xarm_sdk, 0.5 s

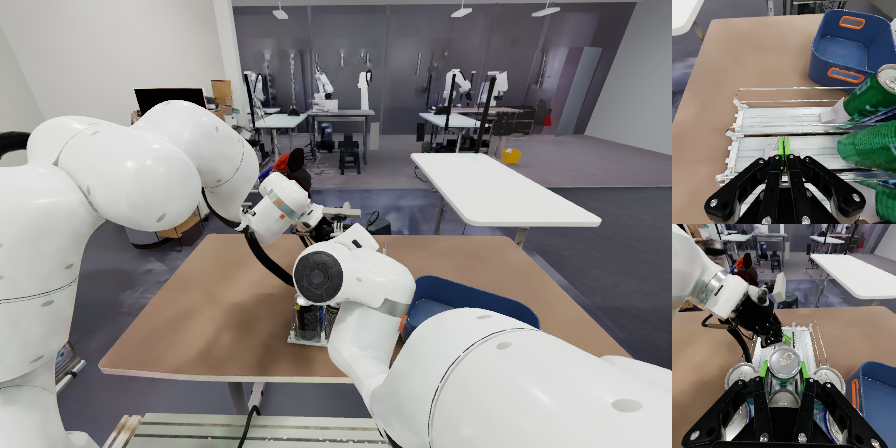R 424 4 161, 86 -10 -51, -11 -99 2, 53. L 552 -16 69, -8 -70 -71, -99 11 0, 1. Camera -155 7 569, 88 3 -47, 3 -100 -1
right.set_servo_cartesian([423.6, 4.5, 160.8, 178.2, -59.5, -4.8])
right.set_gripper_position(530)
left.set_servo_cartesian([551.6, -15.8, 69.0, 179.6, -44.6, -96.0])
left.set_gripper_position(6)

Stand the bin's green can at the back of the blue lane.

right.set_servo_cartesian([424.7, 6.3, 145.5, 178.9, -59.7, -5.2])
right.set_gripper_position(124)
left.set_gripper_position(0)
